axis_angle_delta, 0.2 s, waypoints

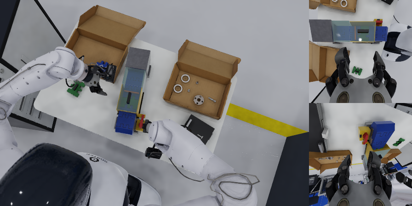R 341 -117 204, 14 27 -95, -21 95 24, 50. L 430 131 269, 11 -55 -83, -98 -20 0, 74. Camera 174 -186 1321, 24 9 -97, 36 -93 1

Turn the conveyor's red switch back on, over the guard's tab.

done
